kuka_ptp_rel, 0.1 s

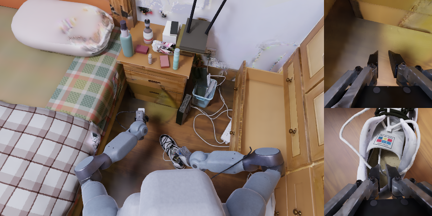R joints -12 47 -79 95 78 -23 23, 349 -101 79, 25 27 -93, 68 -73 -2, 12. L joints 23 -65 37 -65 -76 19 -36, 659 132 150, 67 -3 -74, -4 -100 0, 20. Camera 27 38 1448, 47 -3 -88, -5 -100 1

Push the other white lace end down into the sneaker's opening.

R: PTP_REL {A1 -0.76, A2 -0.89, A3 1.01, A4 2.62, A5 2.36, A6 0.52, A7 4.43}
R: GRIP(13.0)
L: GRIP(19.8)
